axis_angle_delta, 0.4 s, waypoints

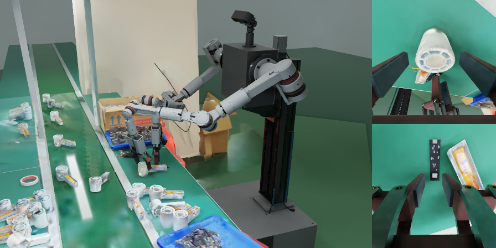R 483 -28 37, 0 0 -100, 40 92 0, 29. L 568 35 49, -25 -19 -95, 46 -89 6, 78. Camera 942 1677 880, -32 -88 -34, -94 34 0

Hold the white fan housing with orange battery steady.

right position: -0.1 0.1 -0.7; rotation: 0.71 0.60 0.36 0.6; gripper: 3.0
left position: 0.0 0.0 -0.2; rotation: 0.70 -0.18 0.69 0.3; gripper: 7.5
